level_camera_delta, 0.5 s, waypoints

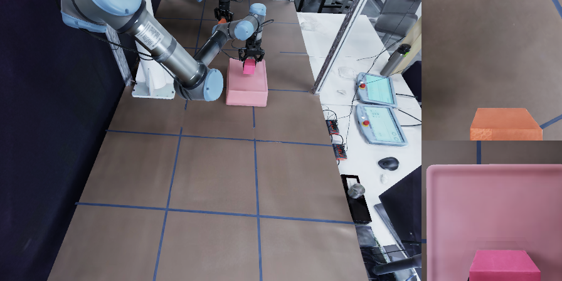R 220 850 1123, 0 100 0, -100 0 8, 60. L 88 870 1590, 0 100 0, 85 0 -53, 58. Camera 1017, 0 82 58, 100 0 0

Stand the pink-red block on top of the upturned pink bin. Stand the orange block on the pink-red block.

R499510500500500500460 L500500500500500500459
